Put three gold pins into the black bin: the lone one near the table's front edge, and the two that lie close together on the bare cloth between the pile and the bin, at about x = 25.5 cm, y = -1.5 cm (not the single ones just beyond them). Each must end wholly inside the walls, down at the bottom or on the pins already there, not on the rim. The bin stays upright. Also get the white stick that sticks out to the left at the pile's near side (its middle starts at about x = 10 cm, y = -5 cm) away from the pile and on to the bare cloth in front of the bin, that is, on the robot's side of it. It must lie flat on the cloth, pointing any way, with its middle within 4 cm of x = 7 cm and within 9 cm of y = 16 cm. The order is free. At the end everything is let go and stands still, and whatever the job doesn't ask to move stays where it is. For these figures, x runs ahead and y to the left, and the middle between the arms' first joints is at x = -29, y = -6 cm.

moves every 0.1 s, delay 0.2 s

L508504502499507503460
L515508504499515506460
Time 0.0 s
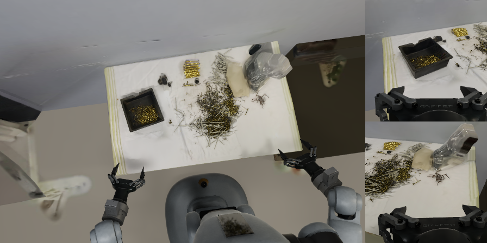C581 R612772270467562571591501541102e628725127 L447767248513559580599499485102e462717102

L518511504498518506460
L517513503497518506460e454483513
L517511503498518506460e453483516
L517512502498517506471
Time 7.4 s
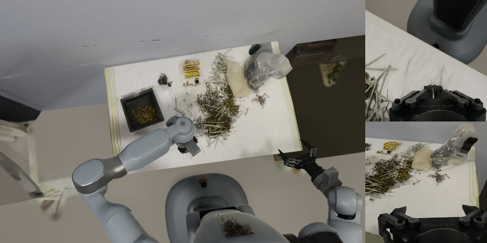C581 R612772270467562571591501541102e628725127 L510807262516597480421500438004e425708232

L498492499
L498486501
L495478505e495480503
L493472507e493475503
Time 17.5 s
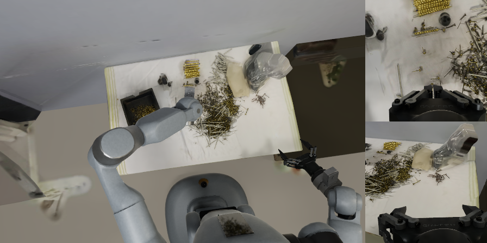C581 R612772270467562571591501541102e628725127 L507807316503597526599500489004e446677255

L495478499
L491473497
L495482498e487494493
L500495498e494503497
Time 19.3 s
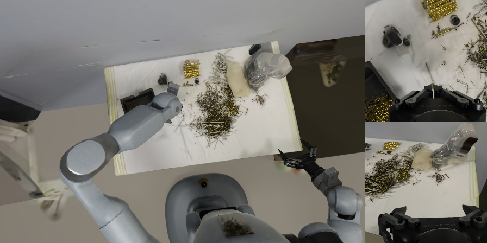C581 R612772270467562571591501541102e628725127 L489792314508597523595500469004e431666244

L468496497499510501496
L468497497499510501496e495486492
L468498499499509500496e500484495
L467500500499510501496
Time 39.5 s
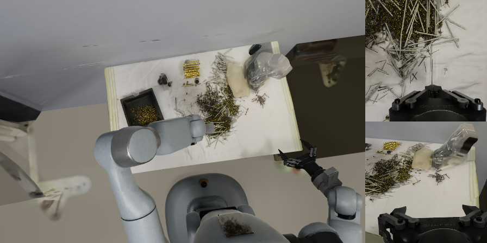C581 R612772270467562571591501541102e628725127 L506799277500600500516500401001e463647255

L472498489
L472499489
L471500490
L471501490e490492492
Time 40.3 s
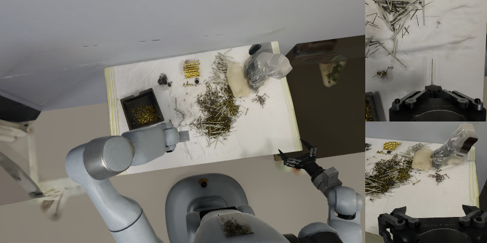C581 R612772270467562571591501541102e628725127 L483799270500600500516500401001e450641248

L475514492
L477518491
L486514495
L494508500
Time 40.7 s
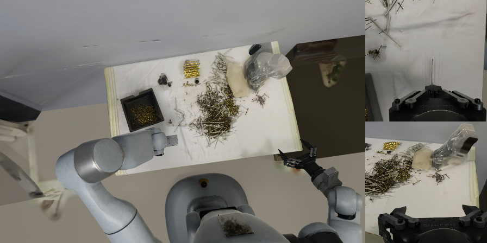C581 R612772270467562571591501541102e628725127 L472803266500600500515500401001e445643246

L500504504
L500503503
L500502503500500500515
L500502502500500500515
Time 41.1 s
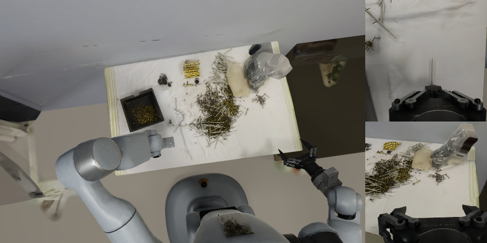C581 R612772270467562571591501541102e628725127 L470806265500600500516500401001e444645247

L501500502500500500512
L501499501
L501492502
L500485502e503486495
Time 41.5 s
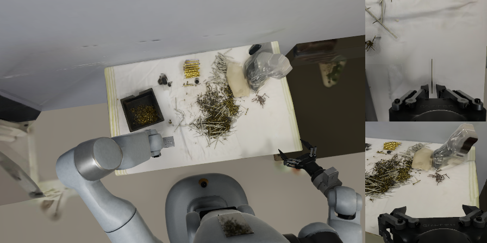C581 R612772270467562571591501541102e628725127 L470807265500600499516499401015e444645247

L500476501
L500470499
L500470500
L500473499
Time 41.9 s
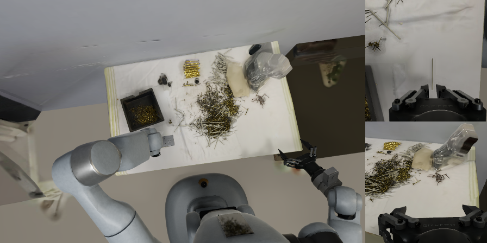C581 R612772270467562571591501541102e628725127 L470799265500600499516499401015e445639244

L500485499
L500495499
hold
hold
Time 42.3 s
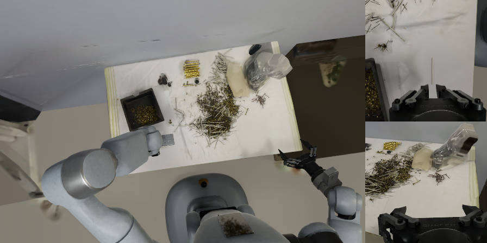C581 R612772270467562571591501541102e628725127 L470790266500600500516500401015e444632239

hold
hold
hold
hold
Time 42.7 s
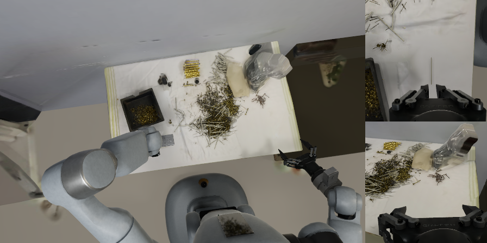C581 R612772270467562571591501541102e628725127 L470790265500600500516500401015e444632239

hold
hold
hold
hold
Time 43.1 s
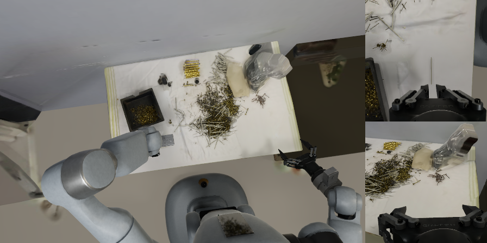C581 R612772270467562571591501541102e628725127 L470790265500600500516500401015e444632239

hold
hold
hold
hold
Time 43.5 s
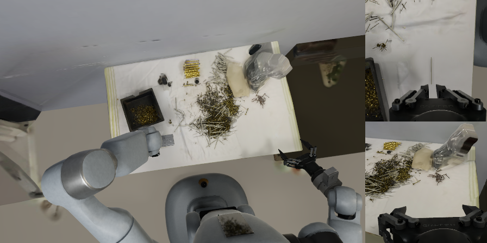C581 R612772270467562571591501541102e628725127 L470790265500600500516500401015e444632239

done
